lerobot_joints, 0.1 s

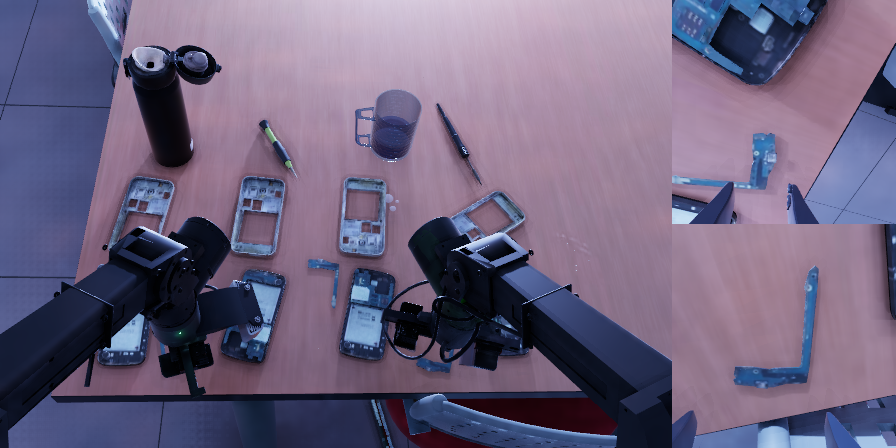R joints 18 97 65 -58 1 38, 277 -213 50, -1 -1 -100, -34 -94 1, 60. L joints -32 110 84 -63 -2 45, 304 120 49, -2 1 -100, -97 -24 1, 27. Camera 1 4 868, 51 -10 -86, -10 -99 6
{"right_j1.pos": 18.4, "right_j2.pos": 96.5, "right_j3.pos": 65.1, "right_j4.pos": -57.5, "right_j5.pos": 0.7, "right_j6.pos": 38.5, "right_grip.pos": 68, "left_j1.pos": -32.2, "left_j2.pos": 110.4, "left_j3.pos": 83.9, "left_j4.pos": -62.9, "left_j5.pos": -1.8, "left_j6.pos": 44.8, "left_grip.pos": 31}

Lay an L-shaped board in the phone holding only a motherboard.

{"right_j1.pos": 17.8, "right_j2.pos": 95.4, "right_j3.pos": 64.0, "right_j4.pos": -57.0, "right_j5.pos": 0.3, "right_j6.pos": 42.2, "right_grip.pos": 71, "left_j1.pos": -32.2, "left_j2.pos": 110.4, "left_j3.pos": 83.9, "left_j4.pos": -62.9, "left_j5.pos": -1.8, "left_j6.pos": 44.8, "left_grip.pos": 31}
